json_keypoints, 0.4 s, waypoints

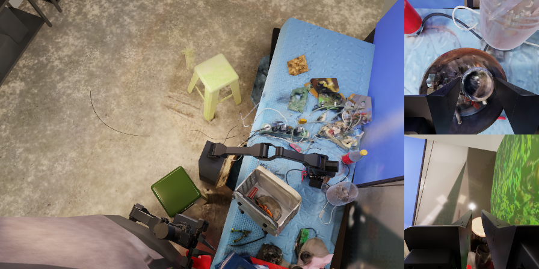R 150 -225 475, 91 2 40, -2 -100 9, 14. L 593 334 56, 49 3 -87, 4 -100 -1, 46. Camera 72 -128 1578, -11 27 -96, 92 38 0
{"right": {"points": [40.7, -227.5, 426.4, 150.8, -208.5, 473.3, 150.1, -241.9, 476.4]}, "left": {"points": [534.1, 330.1, 160.5, 594.8, 300.8, 55.9, 592.1, 366.9, 56.7]}}

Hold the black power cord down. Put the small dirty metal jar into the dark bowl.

{"right": {"points": [-21.8, -229.3, 432.2, 67.4, -210.8, 512.1, 67.3, -245.4, 512.8]}, "left": {"points": [537.2, 330.1, 153.3, 596.9, 324.5, 48.9, 595.9, 344.4, 49.2]}}
